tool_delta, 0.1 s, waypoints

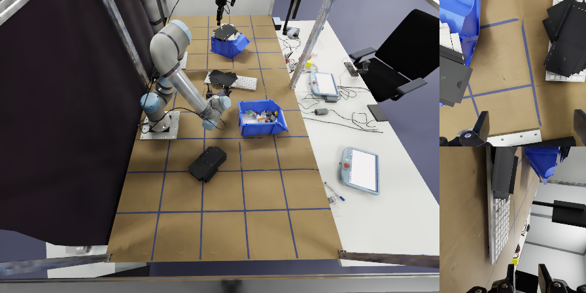R 63 886 971, 52 24 82, -2 -96 29, 28. L -8 649 1391, -9 100 3, -16 2 -99, 87. Camera 1018, -1 87 49, 100 1 0

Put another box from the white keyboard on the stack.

R585473581522522520501
